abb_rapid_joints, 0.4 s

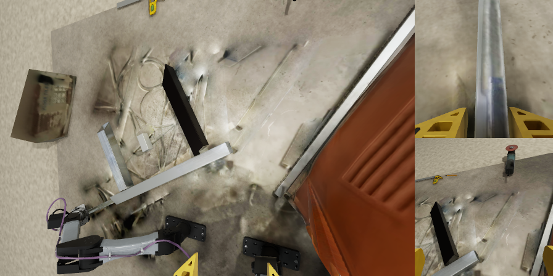R joints 16 68 111 -70 7 15, 267 -126 468, 89 12 -44, 4 -98 -18, 93. L joints 91 141 107 -9 -22 -18, -74 806 41, -39 67 -63, 87 49 -1, 27. Camera 457 -170 696, -6 36 -93, 5 -93 -36
T_ROB_R: MoveAbsJ [15.9,68.1,111.1,-69.6,7.2,15.1], vmax, fine, tool0;
T_ROB_R: g_MoveTo 93.0;
T_ROB_L: MoveAbsJ [91.4,141.3,106.9,-8.8,-21.9,-18.3], vmax, fine, tool0;
T_ROB_L: g_MoveTo 27.4;

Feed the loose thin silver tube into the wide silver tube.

T_ROB_L: MoveAbsJ [88.7,133.0,88.4,-2.4,-23.4,-20.7], vmax, fine, tool0;
T_ROB_L: g_MoveTo 0.0;
